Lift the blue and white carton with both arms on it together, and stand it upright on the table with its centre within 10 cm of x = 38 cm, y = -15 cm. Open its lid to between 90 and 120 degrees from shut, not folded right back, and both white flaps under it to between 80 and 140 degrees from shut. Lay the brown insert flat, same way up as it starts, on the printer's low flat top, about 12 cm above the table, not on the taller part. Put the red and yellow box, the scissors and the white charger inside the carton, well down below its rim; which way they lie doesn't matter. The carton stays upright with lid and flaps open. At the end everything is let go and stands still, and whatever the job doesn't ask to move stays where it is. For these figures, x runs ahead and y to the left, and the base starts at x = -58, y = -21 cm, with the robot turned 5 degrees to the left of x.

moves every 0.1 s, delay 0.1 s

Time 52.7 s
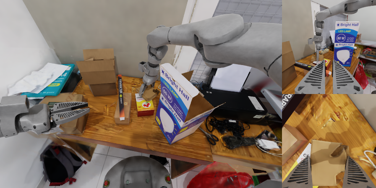C547 R511648389492599509571499570111e554535319 L447593314584525547549500413022e381535198 E496548

R500488501
R499476502
R500463504
R499456504
R508460503
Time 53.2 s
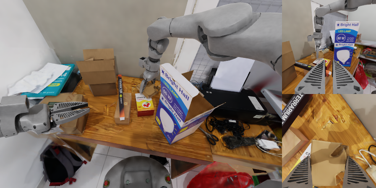C547 R512638390493599509571499570111e556530320 L447593314584525547549500413022e381535198 E496548

R519466502500502501500
R541477500500504500500
R558484499500505499500
R566488498500505499500
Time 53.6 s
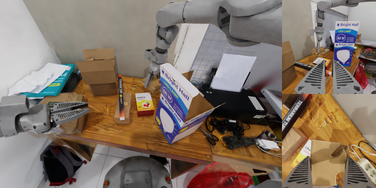C547 R522627390493599509573499568111e565521320 L447593314584525547549500413022e381535198 E496548

R569490498501505499500
R570491499501506499500
R571491498501507500500
R569491496501508500500
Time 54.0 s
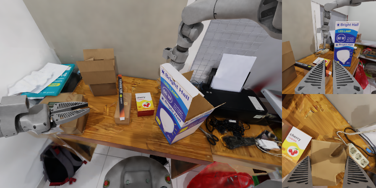C547 R553624389496599510579497562111e587515315 L447593314584525547549500413022e381535198 E496548

R569491494501509500500
R568492492501509500500
R566493491500510501500
R564494490500511501500
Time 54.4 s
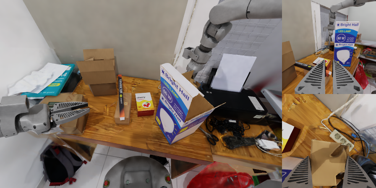C547 R576621386497599511585497553111e600513308 L447593314584525547549500413022e381535198 E496548

R565494489501512501500
R566494487500513501500
R565495485500513501500
R567495485500514500500
